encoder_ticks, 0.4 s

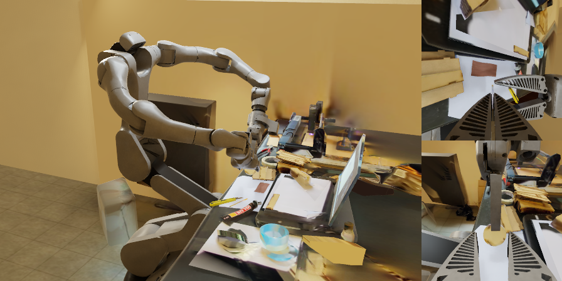R joints -23 -47 -77 -71 39 0 67, 531 -29 80, -7 79 -61, 100 9 0, 64. L joints 1 47 103 -79 -156 48 18, 535 2 85, 7 -68 -73, 6 -73 68, 2. Camera 958 -1669 818, -32 88 -34, 94 34 0
1785,1518,1177,1236,2488,2046,2808,64,2063,2581,3218,1147,270,2596,2257,2

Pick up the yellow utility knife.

1815,1348,1163,987,2527,1836,2695,51,2057,2677,3224,1091,260,2577,2266,0
